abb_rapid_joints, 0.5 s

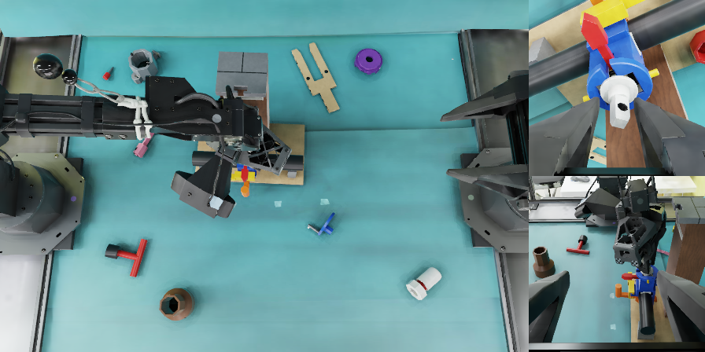R joints 2 -64 53 -7 22 8, -2 -213 347, 2 98 -18, 100 -2 0, 60. L joints 4 14 0 11 73 119, 69 41 139, 18 -2 -98, 46 88 7, 23. Camera -158 -3 784, 26 2 -96, 0 -100 -2
T_ROB_R: MoveAbsJ [1.7,-64.0,53.0,-7.5,21.6,8.0], vmax, fine, tool0;
T_ROB_R: g_MoveTo 59.7;
T_ROB_L: MoveAbsJ [4.4,13.9,0.0,10.9,73.1,118.5], vmax, fine, tool0;
T_ROB_L: g_MoveTo 23.3;

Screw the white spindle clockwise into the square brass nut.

T_ROB_R: g_MoveTo 60.3;
T_ROB_L: MoveAbsJ [4.3,14.0,0.0,10.7,73.3,66.9], vmax, fine, tool0;
T_ROB_L: g_MoveTo 23.4;
